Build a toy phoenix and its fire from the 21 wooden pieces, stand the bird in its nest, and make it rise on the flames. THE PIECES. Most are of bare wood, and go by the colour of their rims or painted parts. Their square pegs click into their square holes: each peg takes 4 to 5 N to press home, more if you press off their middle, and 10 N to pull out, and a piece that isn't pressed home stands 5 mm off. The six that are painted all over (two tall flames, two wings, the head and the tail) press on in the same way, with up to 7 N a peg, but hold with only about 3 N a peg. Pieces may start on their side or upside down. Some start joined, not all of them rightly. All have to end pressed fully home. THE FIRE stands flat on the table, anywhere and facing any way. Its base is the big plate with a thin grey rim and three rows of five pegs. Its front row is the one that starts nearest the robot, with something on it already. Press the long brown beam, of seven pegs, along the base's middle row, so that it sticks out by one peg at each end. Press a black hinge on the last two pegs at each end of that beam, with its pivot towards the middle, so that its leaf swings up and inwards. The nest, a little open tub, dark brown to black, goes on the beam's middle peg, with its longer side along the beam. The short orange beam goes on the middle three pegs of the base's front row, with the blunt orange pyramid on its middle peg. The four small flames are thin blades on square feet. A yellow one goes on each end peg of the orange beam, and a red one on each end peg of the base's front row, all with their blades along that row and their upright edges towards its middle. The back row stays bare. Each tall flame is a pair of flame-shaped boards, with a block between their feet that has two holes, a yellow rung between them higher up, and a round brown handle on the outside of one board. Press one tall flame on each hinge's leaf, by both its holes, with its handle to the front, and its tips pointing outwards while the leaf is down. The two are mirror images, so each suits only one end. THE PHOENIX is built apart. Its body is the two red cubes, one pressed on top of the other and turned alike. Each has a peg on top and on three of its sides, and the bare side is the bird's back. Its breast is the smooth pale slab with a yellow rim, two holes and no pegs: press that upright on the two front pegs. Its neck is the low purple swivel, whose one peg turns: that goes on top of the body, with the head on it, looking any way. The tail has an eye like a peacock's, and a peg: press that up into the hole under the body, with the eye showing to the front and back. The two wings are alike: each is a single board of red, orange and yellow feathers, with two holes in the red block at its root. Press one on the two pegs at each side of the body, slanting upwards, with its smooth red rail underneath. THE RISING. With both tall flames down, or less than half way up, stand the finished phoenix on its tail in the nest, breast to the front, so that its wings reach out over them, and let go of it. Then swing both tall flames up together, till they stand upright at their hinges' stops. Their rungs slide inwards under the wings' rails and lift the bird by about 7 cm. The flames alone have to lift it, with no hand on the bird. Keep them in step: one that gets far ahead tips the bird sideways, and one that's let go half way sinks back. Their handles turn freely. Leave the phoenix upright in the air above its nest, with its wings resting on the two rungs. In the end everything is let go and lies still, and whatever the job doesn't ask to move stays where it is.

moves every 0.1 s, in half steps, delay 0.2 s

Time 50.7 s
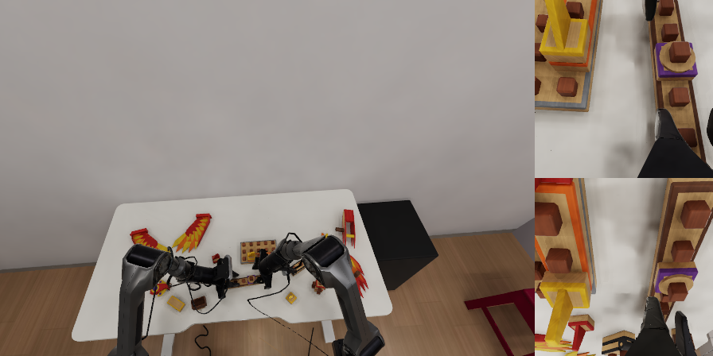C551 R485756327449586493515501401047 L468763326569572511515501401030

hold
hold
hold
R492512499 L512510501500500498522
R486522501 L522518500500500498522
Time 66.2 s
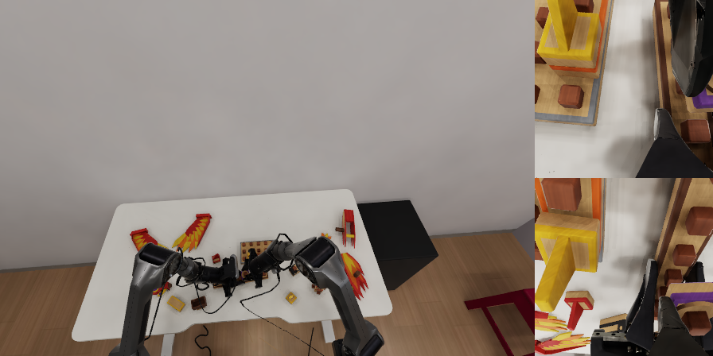C551 R474756328444583494521507403031 L473768329567573514518502402031

L521504484498506494490
L519504485496504494490
L515504487496504496490
L513504489
L513504491
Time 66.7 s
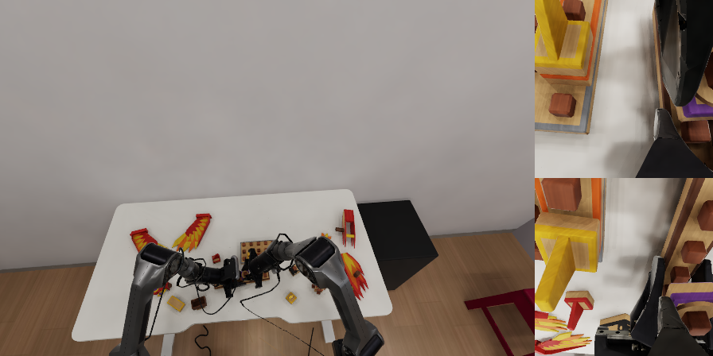C551 R474756328444583494521507403031 L474768328569571513516502401031

L513504491
L511504491
L506502494
L502502496
hold
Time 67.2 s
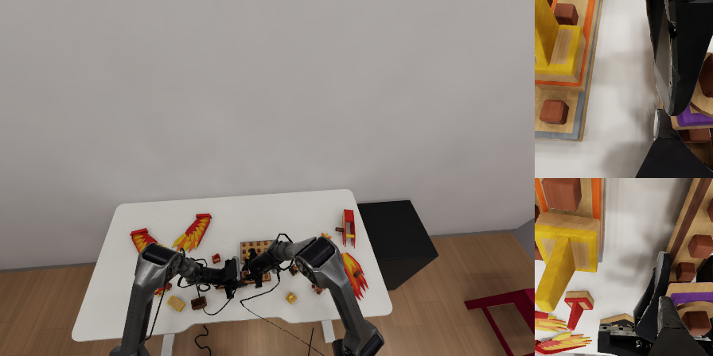C551 R474756328444583494521507403031 L475769327570571511515501401031

hold
R503480486502494502490 L498500500500498500518
R506460474504488502490 L498500500500498500518
R521442462508484505490 L496502500500500500515
R538434455508482505490 L494500504
R542442457508484503490 L492500503
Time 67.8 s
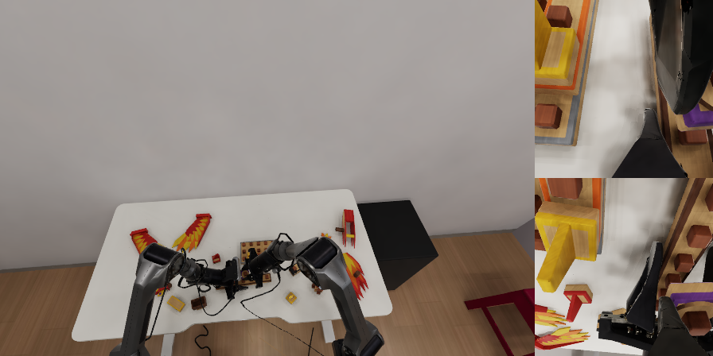C551 R475752327443582494525510404031 L476769326571570511515500401048

R555452468506488500490 L482490503
R570460476506492498490 L472480502
R582464478504494498490 L466470499
R562476483504494498490 L472474502
R563484487502498498490 L465466505504494502500
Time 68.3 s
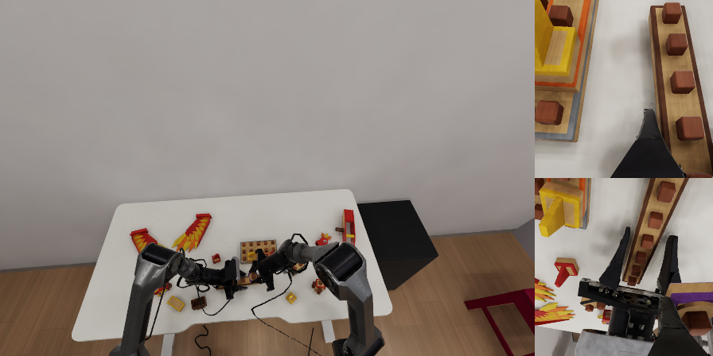C551 R487741321443582494530514406031 L474767326571570511515500401048

R571490492500502498490 L459456509506490502500
R587492493500504496490 L451446514508488503500
R567494493 L457460511506490502500
R567500493498504496490 L460460523512490505500
R573504494496508498490 L461454535517486509500
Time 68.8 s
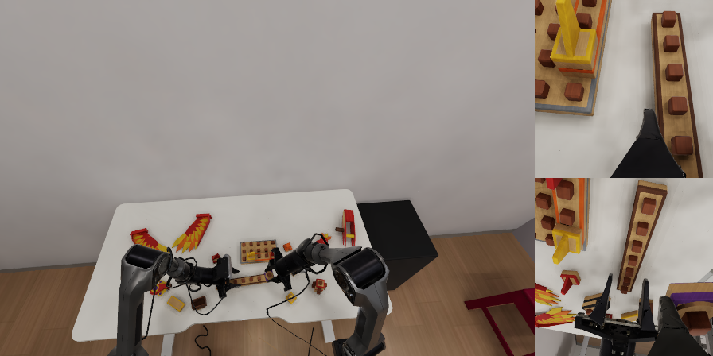C551 R501738322444583496528515405031 L467759327570569516520503402048

R585506495496512498490 L458446545521484512500
R565504493498508498490 L463458539517484511500
R565506493496510498490 L466462543517484511500
R571508492494514498490 L468462550519484514500
R583510491492518497490 L465456557523482516500
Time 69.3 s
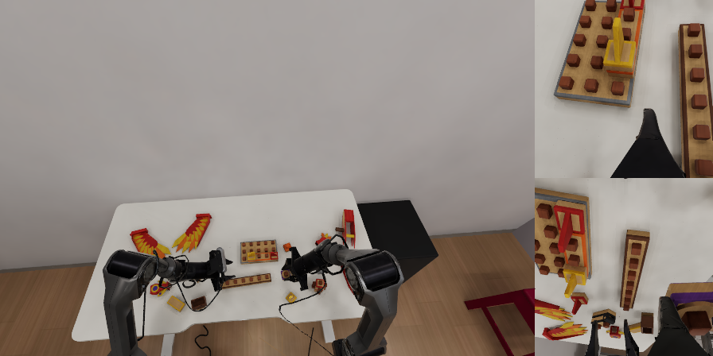C551 R515739323446584500521513403031 L463750334566570528526514405048

R563508489494512498490 L472464546519484512500
R563510489494514500490 L478460552519484512500
R569512487492518499490 L481454557521484514500
R580516484490522499490 L481446567523482516500
R558514483490516499490 L484456555519486514500
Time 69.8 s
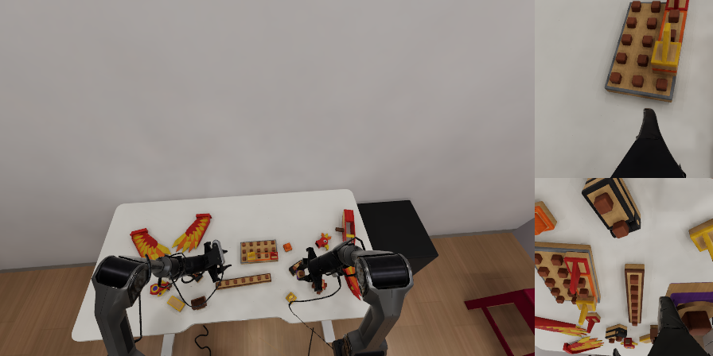C551 R530741324447585504507509401031 L459743343557570543534527410048

R554516480490516501490 L487452557517484513500
R556518478488518503490 L489446563517482513500
R564520477488522503490 L490434575519478516500
R542514479490516503490 L491448557515482511500
R518522479494506504490 L502452552509482511500
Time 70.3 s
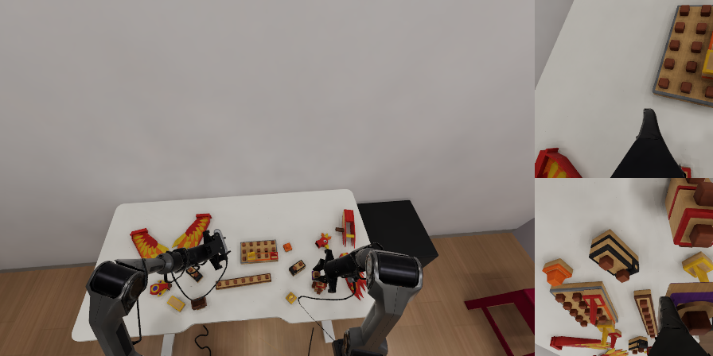C551 R544743323448585508491504401031 L458734355546568556540541418048

R501532482 L514450555503480510500
R495540484 L523442566503476510500
R497530490 L544458556494478506500
R501518492 L559480539484484505500
R499508492 L568498524476488502500
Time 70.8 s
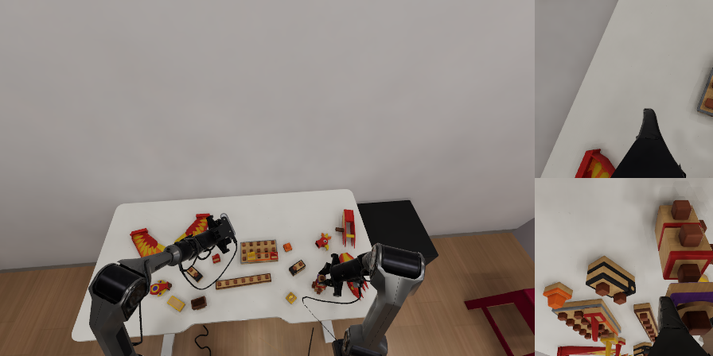C551 R547749322447585507489501401031 L462724367535568565547547425048

R499506490 L573512510474496500500
R499504490 L576520500472502498500
R499504490 L579528492470504496500
R499504492 L553518492480504498500
R500502494 L553520488480504496500
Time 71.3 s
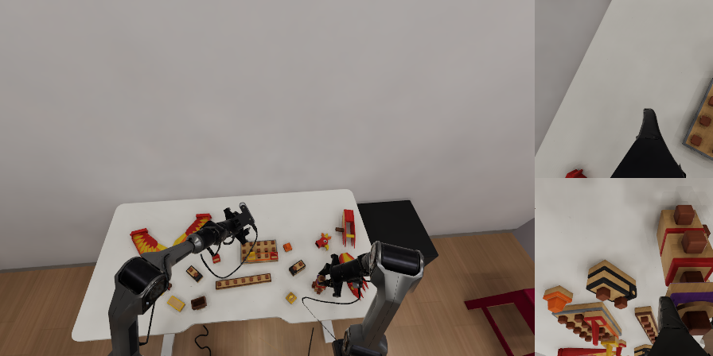C551 R547749321447585507489501401031 L479727370533578554550534420048

L559526487480506496500
L572532484476508494500
L553522484482508497500
L552524482482508495500
L556530482482510495500
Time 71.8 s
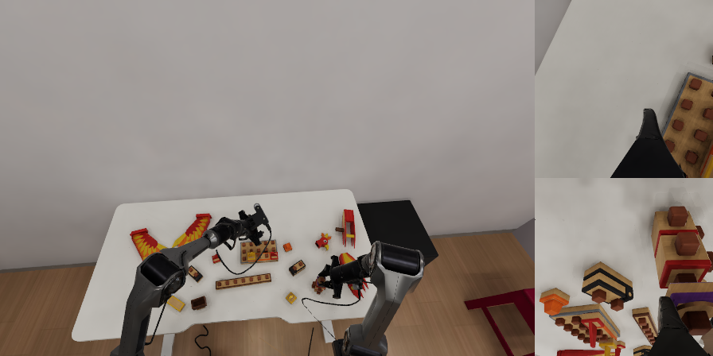C551 R547750320447585507488501401031 L491734368537583542548522415048

L568538481481512492500
L550528482484510495500
L548532480486510497500
L550538482486510495500
L558546481484512495500
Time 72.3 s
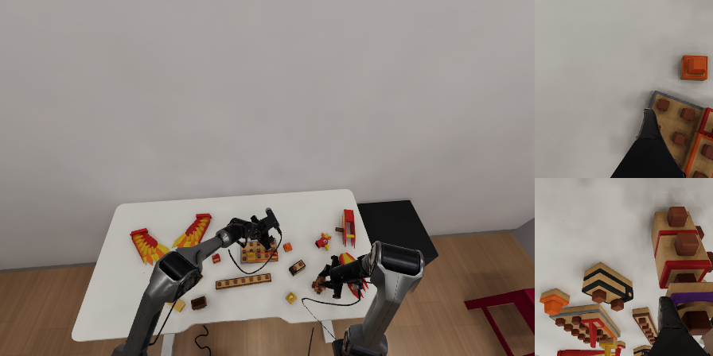C551 R547750320447585507488501401031 L501742365542585531544511411048

L543532483486510497500
L535532485490508497500
L531528490492508497500
L529528492494506498500
L525526492494506498500
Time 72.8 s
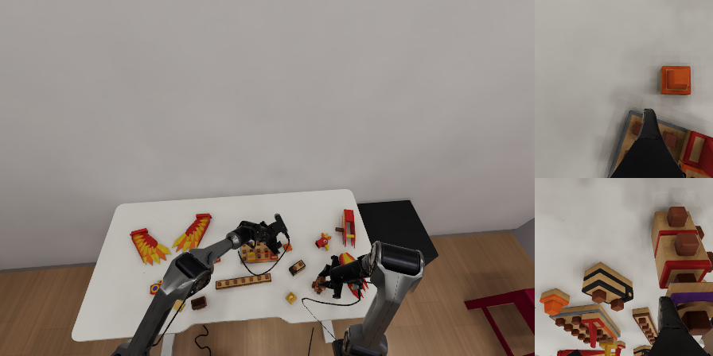C551 R547750320447585507488501401031 L510752363545586523540504408048

L521516492496506498500
L516510495496506498500
L514506499
L514504499
L512504499
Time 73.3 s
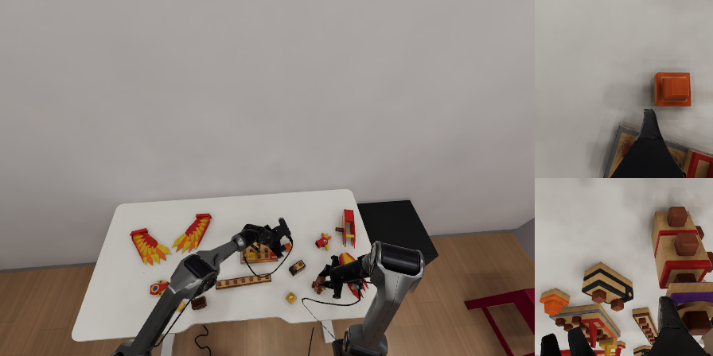C551 R547750320447585507488501401031 L513759362546587520538501407048

L512504499
L512504499
L510500499
L506496496
L504490496
